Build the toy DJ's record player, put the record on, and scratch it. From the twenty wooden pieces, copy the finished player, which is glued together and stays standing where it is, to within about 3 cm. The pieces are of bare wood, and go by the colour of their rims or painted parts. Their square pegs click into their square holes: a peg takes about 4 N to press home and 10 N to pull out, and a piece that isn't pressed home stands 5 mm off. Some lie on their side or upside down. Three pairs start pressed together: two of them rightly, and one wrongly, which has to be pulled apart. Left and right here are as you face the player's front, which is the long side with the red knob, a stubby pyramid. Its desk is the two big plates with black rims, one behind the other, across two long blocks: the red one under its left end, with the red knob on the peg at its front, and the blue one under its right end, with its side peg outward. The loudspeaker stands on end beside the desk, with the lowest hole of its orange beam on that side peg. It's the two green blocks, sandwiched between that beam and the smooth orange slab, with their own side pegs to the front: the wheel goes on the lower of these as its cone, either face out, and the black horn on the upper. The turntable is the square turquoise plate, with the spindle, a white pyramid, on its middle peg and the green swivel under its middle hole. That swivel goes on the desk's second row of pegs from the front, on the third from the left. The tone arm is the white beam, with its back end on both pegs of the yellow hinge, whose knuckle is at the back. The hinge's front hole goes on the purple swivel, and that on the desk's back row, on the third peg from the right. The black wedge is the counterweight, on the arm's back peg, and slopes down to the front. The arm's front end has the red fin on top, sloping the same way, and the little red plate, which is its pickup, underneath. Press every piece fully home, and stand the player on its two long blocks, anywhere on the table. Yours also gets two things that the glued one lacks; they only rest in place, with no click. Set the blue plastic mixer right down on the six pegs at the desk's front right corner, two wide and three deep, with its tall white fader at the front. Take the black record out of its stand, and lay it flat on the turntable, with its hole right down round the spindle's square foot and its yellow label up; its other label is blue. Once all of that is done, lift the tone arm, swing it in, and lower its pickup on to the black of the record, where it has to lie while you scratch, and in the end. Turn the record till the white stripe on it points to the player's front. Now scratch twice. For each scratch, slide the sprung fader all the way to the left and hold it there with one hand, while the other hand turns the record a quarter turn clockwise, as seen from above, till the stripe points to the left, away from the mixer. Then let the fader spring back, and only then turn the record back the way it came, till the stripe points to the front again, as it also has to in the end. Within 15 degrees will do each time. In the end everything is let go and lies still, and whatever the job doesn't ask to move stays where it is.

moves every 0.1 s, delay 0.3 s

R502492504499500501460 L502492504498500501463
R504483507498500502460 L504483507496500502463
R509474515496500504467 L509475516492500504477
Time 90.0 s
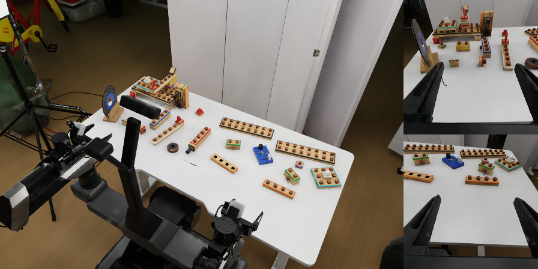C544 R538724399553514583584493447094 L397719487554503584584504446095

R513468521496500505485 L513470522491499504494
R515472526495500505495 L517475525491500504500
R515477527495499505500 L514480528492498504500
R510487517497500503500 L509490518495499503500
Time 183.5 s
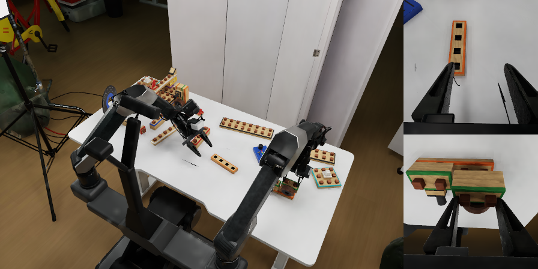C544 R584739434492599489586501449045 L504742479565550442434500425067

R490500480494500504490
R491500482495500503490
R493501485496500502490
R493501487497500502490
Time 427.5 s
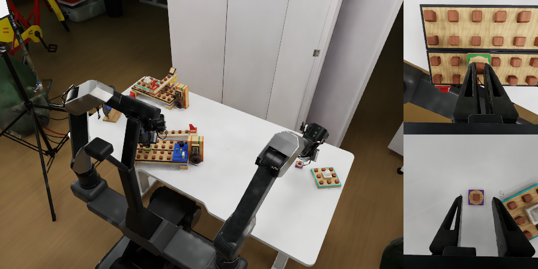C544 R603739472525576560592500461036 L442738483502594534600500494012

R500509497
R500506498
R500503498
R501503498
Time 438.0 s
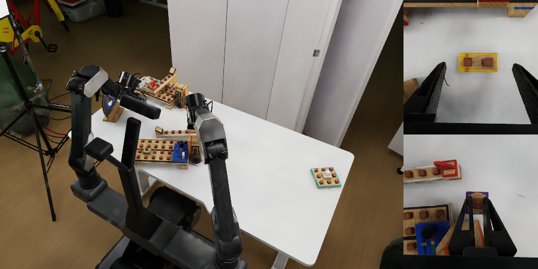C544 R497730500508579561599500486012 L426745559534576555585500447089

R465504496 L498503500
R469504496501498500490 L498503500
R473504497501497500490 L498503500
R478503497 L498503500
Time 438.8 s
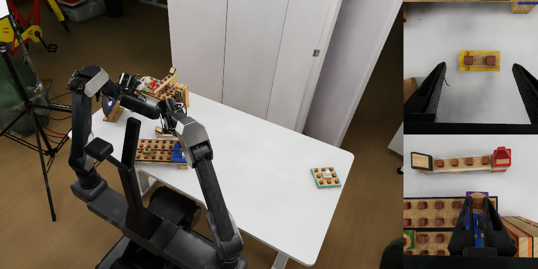C544 R474732498505578563600501491012 L426746558534577554585500447089

R491505499
R493505499500499500490
R493505500
R495506500
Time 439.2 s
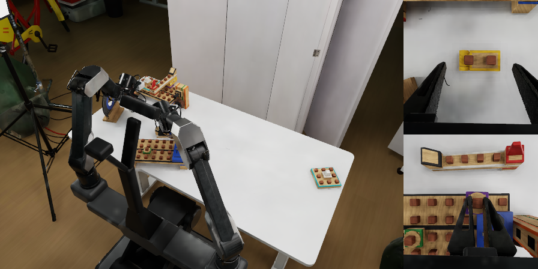C544 R470734497505577563600500492012 L426746558534577554585500447089

R496508500
R497509500
R498509500
R499507499
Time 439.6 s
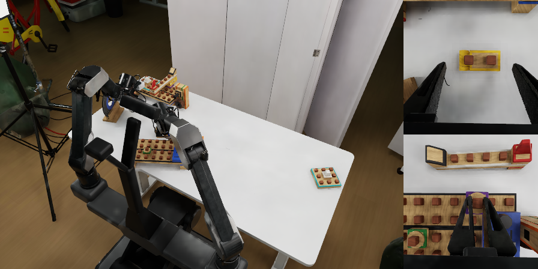C544 R468735497504577564600501493012 L426746558534577554585500447089

R499504500
R499501500
hold
hold
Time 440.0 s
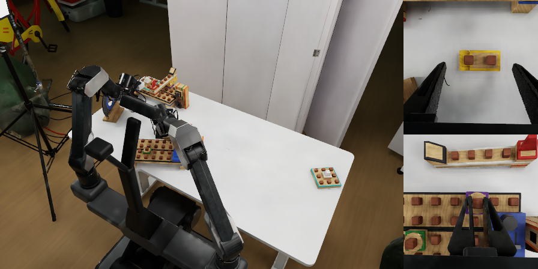C544 R467738497504577563600501493012 L426746558534577554585500447089

hold
R499503502501499500490
R498506502502498499490
R499506501
R500505499
R500503500
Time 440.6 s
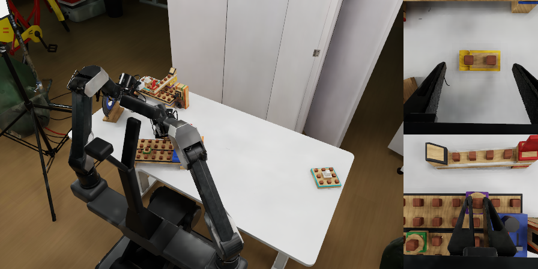C544 R467738498504576565600501493012 L426746558534577554585500447089

R500504499
R501505499
R501506498498500499490
R501507497
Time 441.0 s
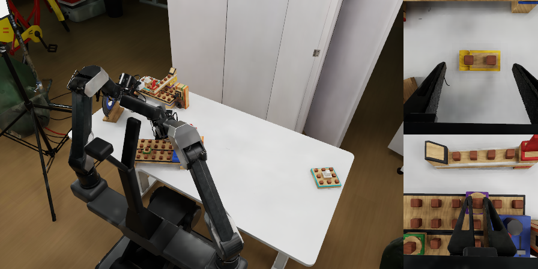C544 R466739498504576565600501494012 L426746558534577554585500447089

R501507498
R501506498
R501506498
R501506498
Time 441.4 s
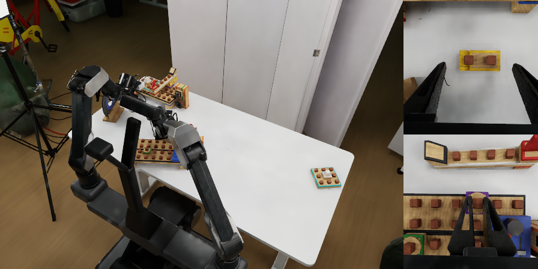C544 R466740498504576565600500494012 L426746558534577554585500447089

R501506498
R501506498
R501506499
R501505499
R501505499
R501505499
R501505499
R501505499
R501503498
R501501498
R501501497
R501501497
R501501496
R501501495
R501501495
R501498496
R501498498
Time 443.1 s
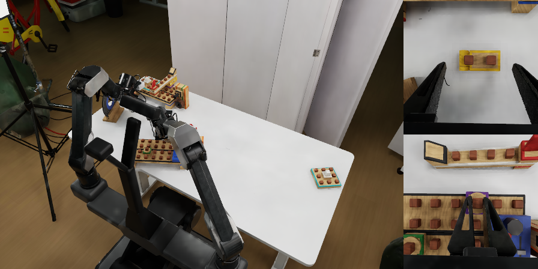C544 R467741497504576565600500494012 L426746558534577554585500447089

R500499500499500500490
hold
hold
hold
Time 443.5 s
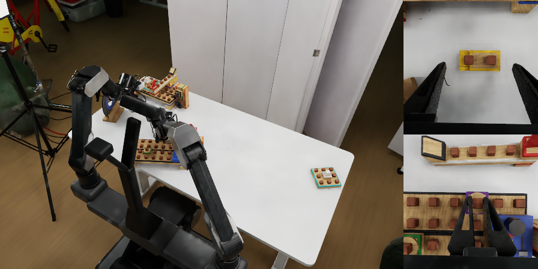C544 R467741497504576564600500494012 L426746558534577554585500447089

hold
hold
hold
hold
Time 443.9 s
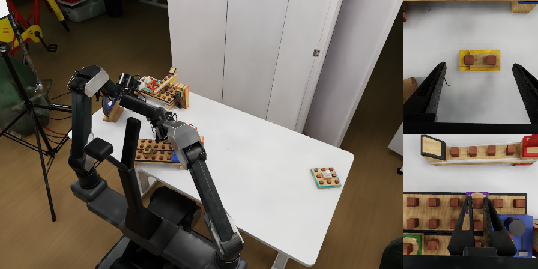C544 R467741497505577564600499494012 L426746558534577554585500447089

R501502499499500500490
R501505498
R501508497498500499490
R502510497
R502512496
R502514495497500498490
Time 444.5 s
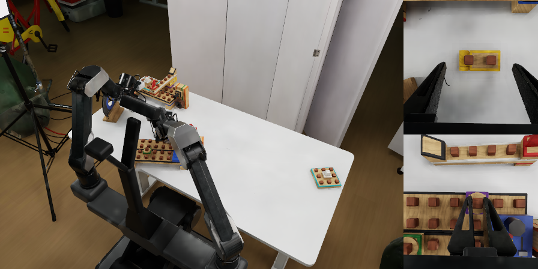C544 R467741497504577564600500494012 L426746558534577554585500447089

R502514495496500498490
R502514495496499498490
R503517493496499498490
R503519492495500497490
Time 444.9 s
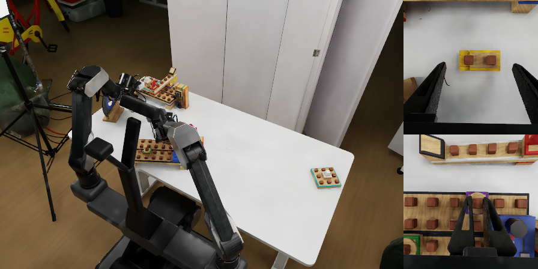C544 R467742497504577564600500494012 L426746558534577554585500447089

R504522491493500497490
R505524490492499496490
R505526488492499496490
R505528488491500496490
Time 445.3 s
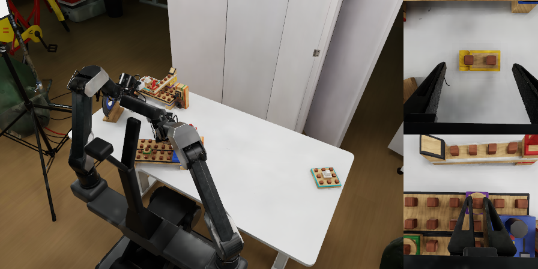C544 R467742497504577564600500494012 L426746558534577554585500447089

R500500500500500500490
hold
R500503499
R500503499
R500502499500500500524 L503514504
R500500500500500500524 L506527508501501500500
R500497502501500500518 L506536505
R497496503 L503526501
R496494502 L503513500
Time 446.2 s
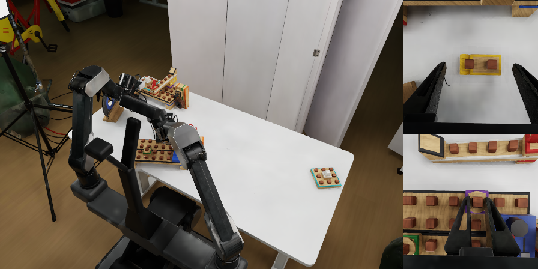C544 R467743497505577563600499493032 L427750561535575556585500447089

R496492502 L503507501
R496485499 L503504500
R496480498 L502503499
R496479499503500502500 L502501498
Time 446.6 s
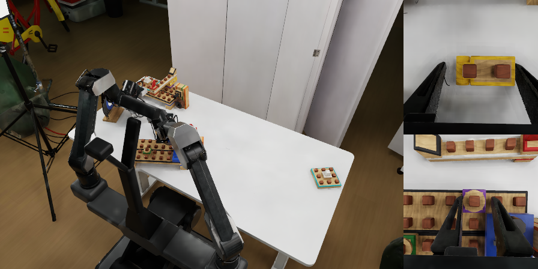C544 R468743496505578562600499493035 L427757562534576555585500447089

R495478501504500502500 L502501498
R496476502505500502500 L502501498
R496477502505500503500 L502500498
R496478503505500503500 L501500499
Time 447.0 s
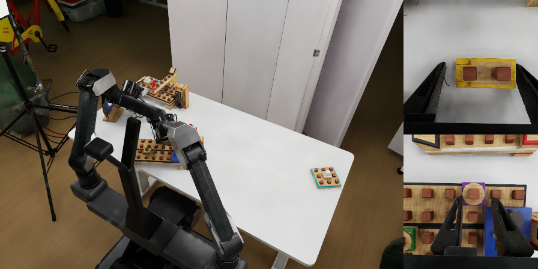C544 R468742494506580560600497494035 L427758562534576555585500447089

R496479503505500502500
R496479502504500502500
R496481502504500502500
R497483504505500502500
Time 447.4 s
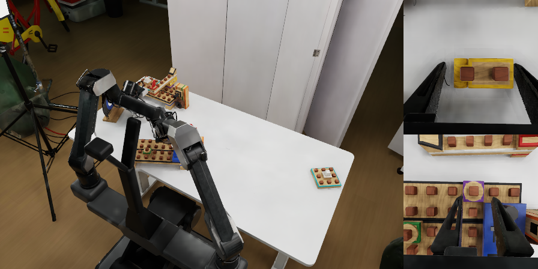C544 R467739493505580560600498494035 L428758562534576555585500447089

R496486505505500502500
R496487505505500502500
R497487504504500502500
R497487504504500502500
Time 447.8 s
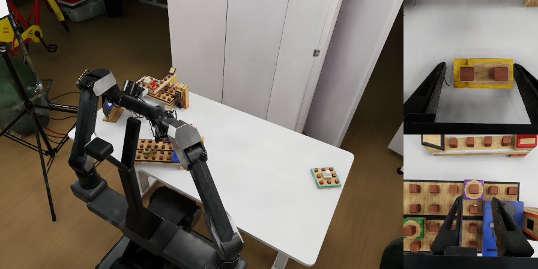C544 R467737492505580560600498494035 L428758562535576555585500447089

R498490504503500502500
R498494503
R500497501
hold
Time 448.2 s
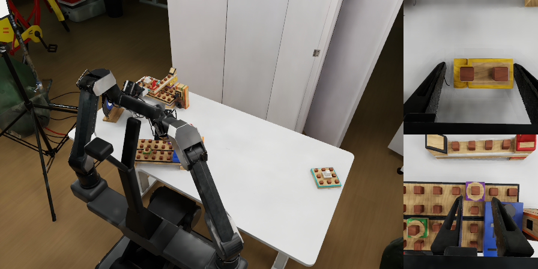C544 R466735493504578562600499494035 L428758562535576555585500447089

hold
hold
hold
hold
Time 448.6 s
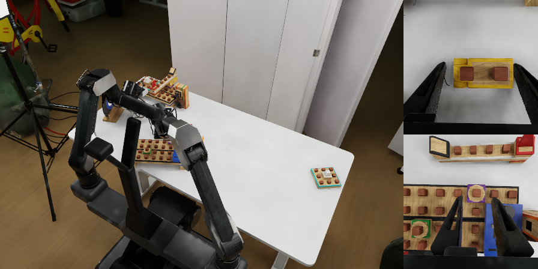C544 R466734493504578563600500494035 L428758562534576555585500447089

L500500500500500500460
L500500500500500500460
L500500500500500500460
L500500500500500500460
L500500500500500500460
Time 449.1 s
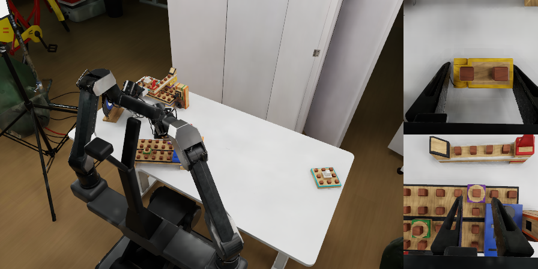C544 R466734494504578563600500494035 L428758562535576555585500447063

L500500500500500500460
hold
hold
hold
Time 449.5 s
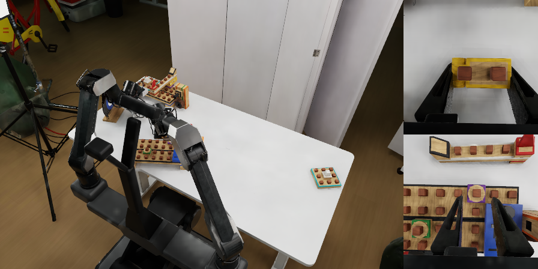C544 R466734494504578563600500494035 L428758562535576555585500447063

hold
R506493504500502500540 L500491500
R511486507500504500540 L500481500
R519478510501505500540 L509479493500504500490
R524474511501506500527 L520476490502509499490
R519481508501505500514 L518484490501508499490
R521483508501505500500 L519488486500509500490
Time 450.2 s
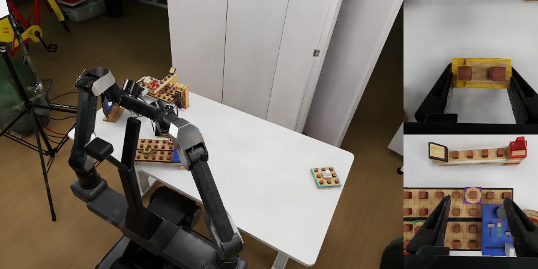C544 R469728495505577563600500491080 L428754560534578553584500446063

R527484506500506500500 L523489481500512500490
R533484509500508500500 L529486477501514499490
R536487509500509500500 L528486476501514499490
R537494510500509500500 L527487475501514500490
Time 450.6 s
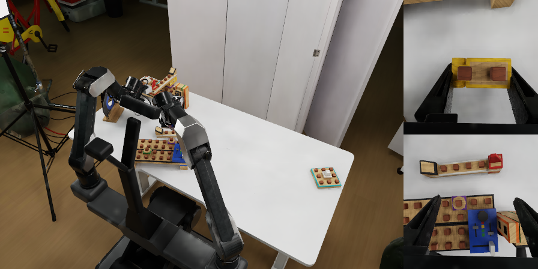C544 R478721497510577563599500484093 L436750554541578547575499434063

R538499509500509500500 L526487474501514500490
R539502509500510500500 L525487473501514499490
R539504508500510499500 L524487472501514499490
R539506507500509499500 L522488470501514499490
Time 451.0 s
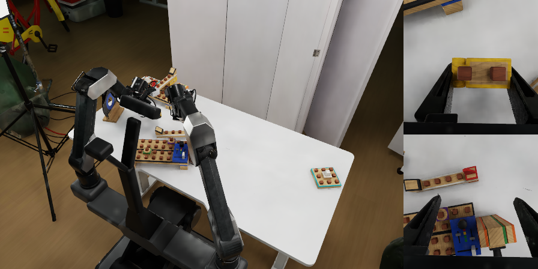C544 R492717501517577562596501472093 L446746544549579538561500421063

R538508506499509500500 L521487470500514499490
R539507504499509500500 L519487469500514499490
R539506504500509500500 L519488469501515499490
R540507503499509500500 L518487467501515499490
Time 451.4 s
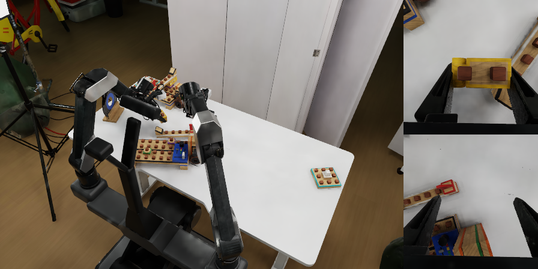C544 R507718504525577559592501460093 L455742532555579528545499411063

R540507501499509500500 L516487467500514499490
R540507500500509500500 L514487468501514498490
R539508499499509499500 L513488469501513498490
R539507498499510499500 L510490472500512499490
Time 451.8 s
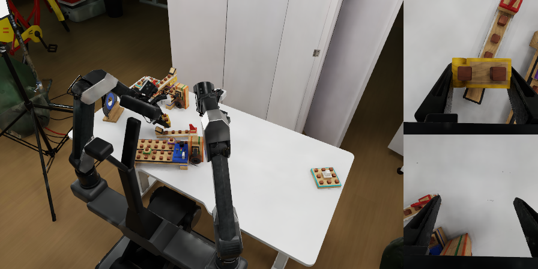C544 R521720505531577556587501450093 L461739519560579515526499404063

R539506498500510500500 L508492474500511499490
R539507496500509500500 L507492480501508499490
R539508494499509500500 L506493482501507499490
R539508492499509500500 L504495484500507499490
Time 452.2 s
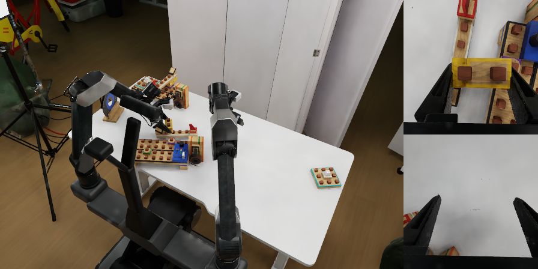C544 R536722504538576552580501439093 L465736508562578505510499400063

R539507493500509500500 L504495486500506498490
R539507491499509500500 L503497489500505499490
R538506490499509500500 L503498490500505499490
R537507489500509500500 L502501493500504499490
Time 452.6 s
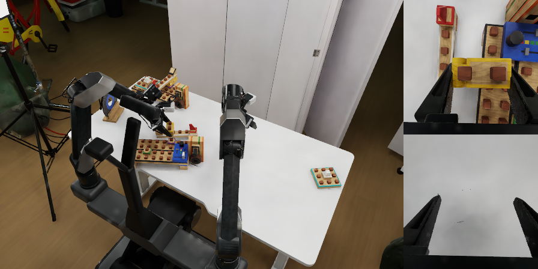C544 R551724502544576547572501431093 L467734501563577500501499400063

R537509488499509500500 L502503496500503499490
R537508486499509500500 L501505499
R537507486500509500500 L501506501
R536508484499509500500 L500507502
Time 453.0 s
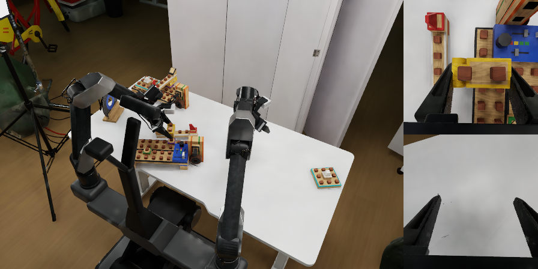C544 R565726498549577542563501423093 L468734499564577497496500400063

R536507483499510500500 L500508503
R535507482500510500500 L500505502
R535508482499509500500 L500503502
R534508480499509500500
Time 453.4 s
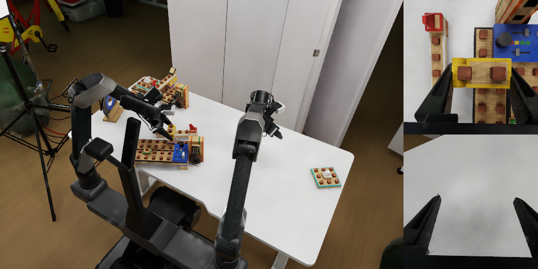C544 R578728492554576535553502415093 L468736499564576497495500400063

R534507480499509500500
R533509478499509500500
R532509477499509500500
R531509476499509501500
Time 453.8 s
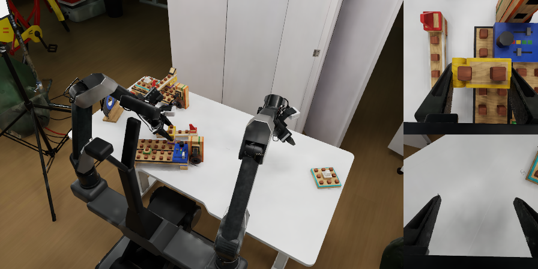C544 R591730485558576529543501410093 L468737499564576496495500400063

R531507476500509500500
R530508475500509500500
R529509473499509501500
R527507474499509500500
